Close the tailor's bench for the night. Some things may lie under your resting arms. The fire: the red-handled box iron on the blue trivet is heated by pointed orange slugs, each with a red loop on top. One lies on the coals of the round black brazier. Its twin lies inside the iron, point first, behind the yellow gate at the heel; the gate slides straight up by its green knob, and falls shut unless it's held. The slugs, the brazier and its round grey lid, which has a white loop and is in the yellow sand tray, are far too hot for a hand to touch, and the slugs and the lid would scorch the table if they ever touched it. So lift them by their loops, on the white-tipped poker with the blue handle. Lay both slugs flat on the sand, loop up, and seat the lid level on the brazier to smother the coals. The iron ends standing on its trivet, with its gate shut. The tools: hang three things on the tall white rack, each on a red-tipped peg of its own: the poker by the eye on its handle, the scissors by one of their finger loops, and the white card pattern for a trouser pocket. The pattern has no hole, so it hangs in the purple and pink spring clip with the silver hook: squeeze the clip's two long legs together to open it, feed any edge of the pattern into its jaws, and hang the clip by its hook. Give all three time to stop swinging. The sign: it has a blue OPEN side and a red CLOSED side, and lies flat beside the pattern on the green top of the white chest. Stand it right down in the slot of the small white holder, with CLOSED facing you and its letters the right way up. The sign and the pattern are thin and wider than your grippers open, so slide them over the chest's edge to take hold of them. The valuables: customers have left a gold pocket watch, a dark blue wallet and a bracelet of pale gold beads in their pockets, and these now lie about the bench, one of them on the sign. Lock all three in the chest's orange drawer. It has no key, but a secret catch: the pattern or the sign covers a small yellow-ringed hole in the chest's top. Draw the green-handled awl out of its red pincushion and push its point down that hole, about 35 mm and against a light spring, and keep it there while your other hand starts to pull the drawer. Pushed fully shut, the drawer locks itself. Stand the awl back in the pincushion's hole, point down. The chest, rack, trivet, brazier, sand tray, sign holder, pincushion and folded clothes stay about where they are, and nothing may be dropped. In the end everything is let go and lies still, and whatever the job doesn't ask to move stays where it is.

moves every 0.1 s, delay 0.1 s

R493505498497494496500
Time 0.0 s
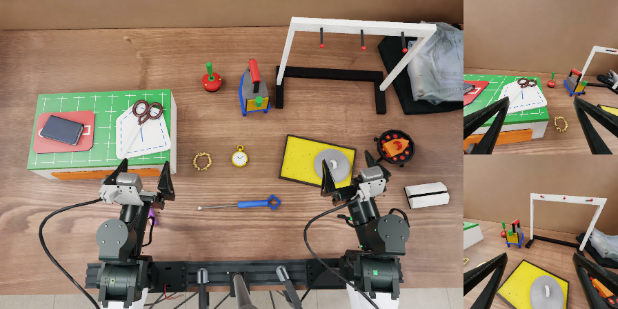C571 R565677311479503598598493521095 L453677309512506599599488489095

R486510495494488492500
R479511493492483489491
R476505491493480488491
R473497490496478487490
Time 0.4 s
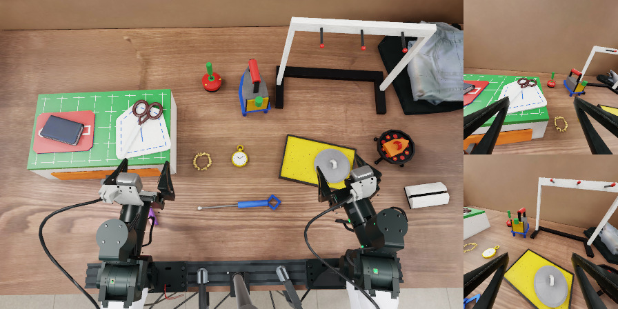C571 R561685310470516594594491532089 L453677309512506599599488489095

R472492490498477487494
R472493490498477487492
R473494491498477487495
R473494491498476487492
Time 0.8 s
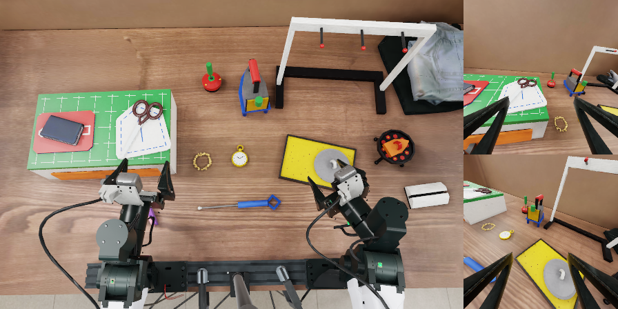C571 R555690306454531583585486551078 L453677309512506599599488489095

R473495492498476487494
R473495492498476488492
R474495493499477488495
R475496494499477488493
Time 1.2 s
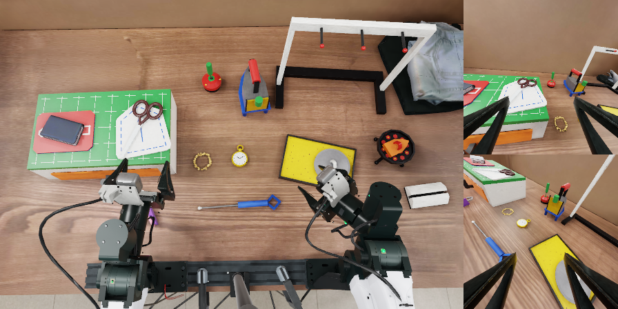C571 R547694303442546567569484571067 L453677309512506599599488489095

R476496495500477487495
R477497496500478487492
R478497498500478487494
R479499499499480488492
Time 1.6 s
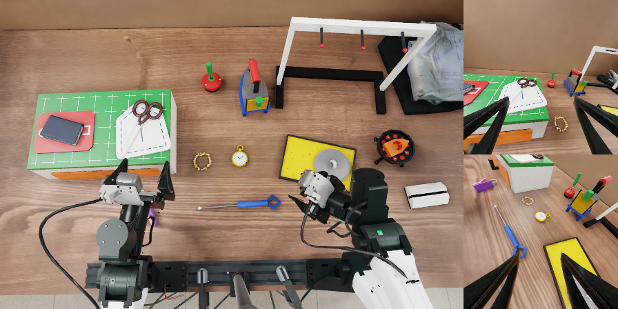C571 R539698298434560547547484587058 L453677309512506599599488489095

R480500500499480488495
R480500500498480488495
R479500500498480489500
R478500501498480490500
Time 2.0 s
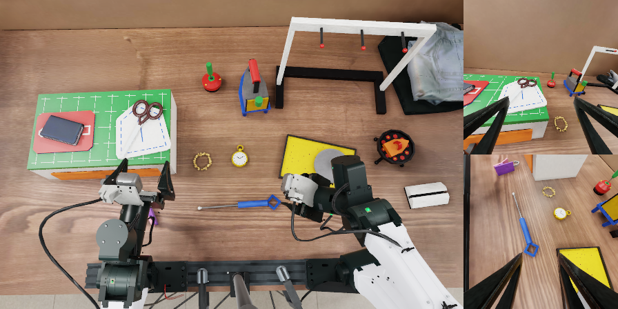C571 R533703295435572525525489596050 L453677309512506599599488489095

R478502500498481490500
R477501501497481491500
R477501501496483492500
R482498504499488495500
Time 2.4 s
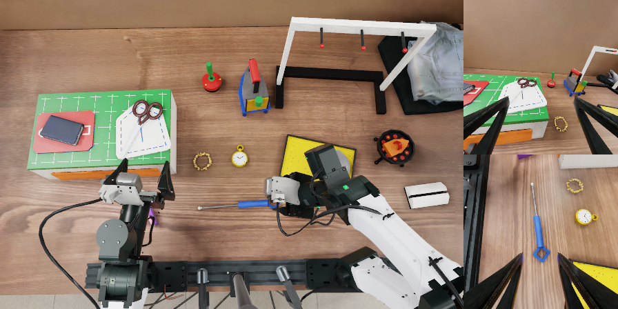C571 R527707292442581503504498600049 L453677309512506599599488489095

R485500506501492498500
R487502506502495499500
R487503506502496500500
R487501508503497501500
